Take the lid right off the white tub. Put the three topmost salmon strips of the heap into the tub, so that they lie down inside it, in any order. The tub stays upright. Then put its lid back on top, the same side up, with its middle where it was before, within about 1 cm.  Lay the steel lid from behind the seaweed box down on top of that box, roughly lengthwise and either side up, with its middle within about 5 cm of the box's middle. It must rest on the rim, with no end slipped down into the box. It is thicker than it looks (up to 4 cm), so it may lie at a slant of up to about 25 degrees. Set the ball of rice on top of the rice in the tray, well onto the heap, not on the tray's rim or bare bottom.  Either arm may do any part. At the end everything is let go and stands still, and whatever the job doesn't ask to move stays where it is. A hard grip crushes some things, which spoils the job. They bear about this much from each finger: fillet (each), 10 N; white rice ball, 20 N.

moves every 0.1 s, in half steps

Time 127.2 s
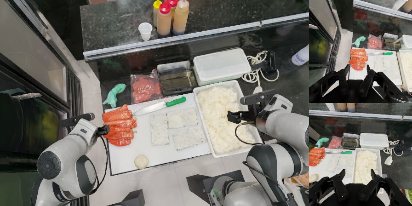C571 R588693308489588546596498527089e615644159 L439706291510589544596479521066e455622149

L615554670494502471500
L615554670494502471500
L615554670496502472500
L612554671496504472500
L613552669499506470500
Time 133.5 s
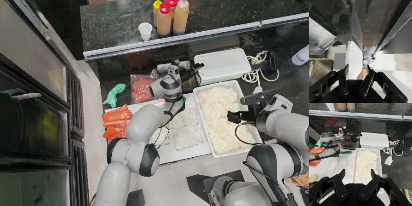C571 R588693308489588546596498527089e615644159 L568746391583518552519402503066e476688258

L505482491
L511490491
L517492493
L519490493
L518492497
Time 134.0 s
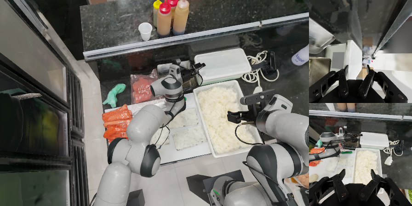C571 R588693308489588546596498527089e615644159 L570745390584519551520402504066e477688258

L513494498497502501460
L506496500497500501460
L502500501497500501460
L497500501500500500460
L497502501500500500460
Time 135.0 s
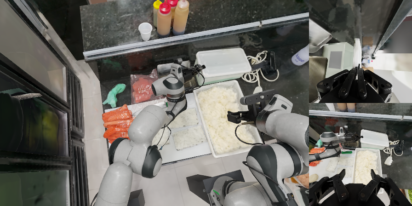C571 R588693308489588546596498527089e615644159 L572743390584519551520402504005e478688257

L498504499500500500495
L496504499
L498504499
L498504499
L498504499
L498494499
L498484499
L495468494
L495452490
L489436474
L487422454
L487426448
L490434445
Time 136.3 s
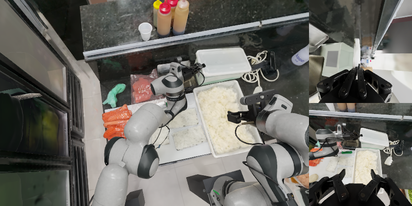C571 R588693308489588546596498527089e615644159 L570736388584519551520402504005e475681257

L493452454
L495466461
L497476470
L498478479
L499476483
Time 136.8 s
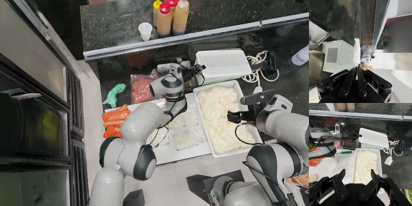C571 R588693308489588546596498527089e615644159 L569735385584520550521402505005e473674256

L500472485
L500474487
L500482487
L499494491
L499504496
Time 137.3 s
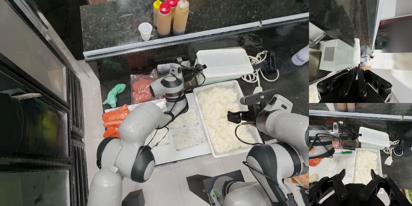C571 R588693308489588546596498527089e615644159 L569730383584519551520402504005e472670255

L500508500
L501506503
L503502505
L503500505
L502500507
L502500507
L502500507
L502500507
L502500507
L489496501
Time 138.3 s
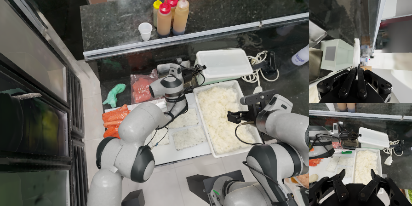C571 R588693308489588546596498527089e615644159 L569731383584520551520402505005e472670255

L476494497
L438486483499500502495
L406476466
L366462446
L339450425
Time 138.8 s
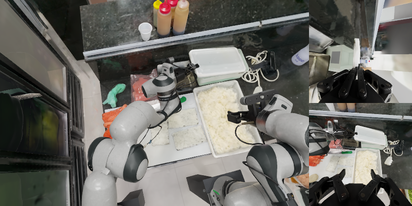C571 R588693308489588546596498527089e615644159 L555729384582519553520402504005e464663254

L321444409497504503495
L316446397496504505495
L317448387495504509495
L323450382494504513495
L326452381493506517495
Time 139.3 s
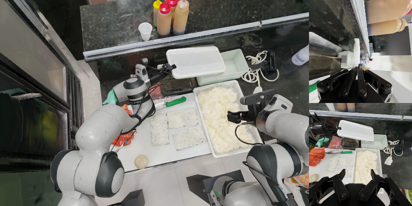C571 R588693308489588546596498527089e615644159 L522718375581520555522403504005e448643243

L328452379490508520495
R489504503498504499471 L327450381487508523495
R475510507497508501471 L327446381483506526495
R439524515493520502475 L329444382480506529495
R404538525489528503485 L333442383479506533495
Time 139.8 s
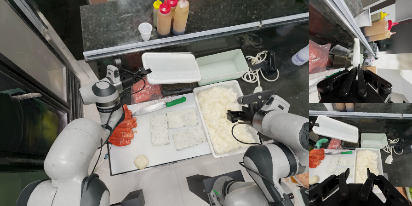C571 R584694308491588546598499522062e613642161 L488708363577535553538408506005e442628225

R365556538482538503500 L335442386479506535495
R340568549478546504500 L336442388479504535495
R323572556475552505500 L335444390479502535495
R315572564475554507500 L335444390477502535495
R312572565472554508500 L335448392477502535495
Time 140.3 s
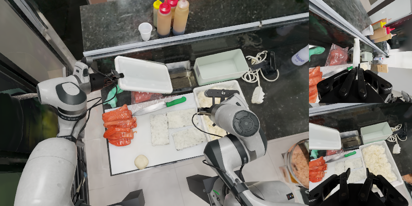C571 R557706312502592538600500493060e602627178 L456696349568556548559420511005e442620209

R313572568472556508500 L336450394476500537495
R311574563474556511500 L335452396476500537495
R307574553474556511500 L337452399475500538495
R308576539474554509500 L335454398475500540495
R309574529476554509500 L332458400475498540495
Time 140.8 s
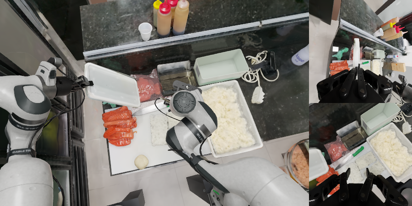C571 R524719318508597525592502460060e587617210 L425686334551576541578439516005e442617199

R311572516478554510500 L331462397474498542495
R310570506478554510500 L330466395472498544495
R311570494480552511500 L331470391471498545495
R311572483482552511500 L331472389471496545495
R312574471484550510500 L333474385471496545495
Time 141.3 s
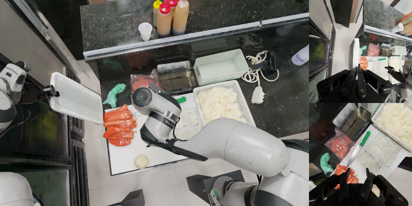C571 R491732315507599514575504434060e579621242 L393680318526591531592467520005e441616196

R313576461485548508500 L332476381471496547495
R316574458487548507500 L347478387472496544495
R320574459488548505500 L359480393473498540495
R321574461490548505500 L395486415478498531495
R321574461491546503500 L423490432483498522495
